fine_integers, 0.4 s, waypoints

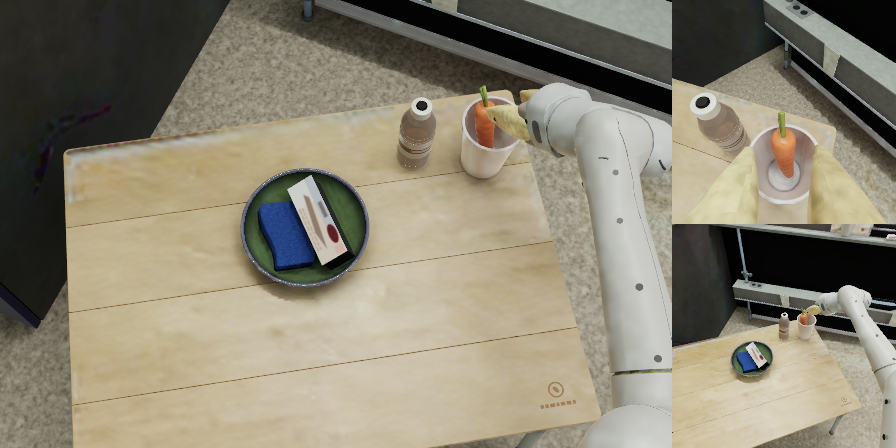R 857 -150 213, 58 42 -70, 58 -81 0, 50. Camera 150 13 1317, 39 5 -92, 14 -99 0
85698,-15011,21313,-25623,-8257,-10875,5003

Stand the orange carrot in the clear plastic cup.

85157,-15632,24670,-25642,-8223,-10945,5044
